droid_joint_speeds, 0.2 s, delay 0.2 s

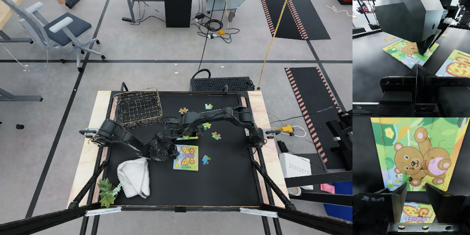R joints -5 126 94 -58 0 82, 34 -46 19, -1 0 -100, 5 -100 0, 40. L joints -16 124 46 38 -53 -33, 11 25 13, 62 -68 -39, -74 -68 0, 0. Camera -247 14 910, 42 0 -91, 0 -100 0

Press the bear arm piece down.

[-0.01, -0.01, 0.05, -0.06, 0.00, -0.01, 0.31, 0.00, 0.00, 0.00, 0.00, 0.00, 0.00, 1.00]
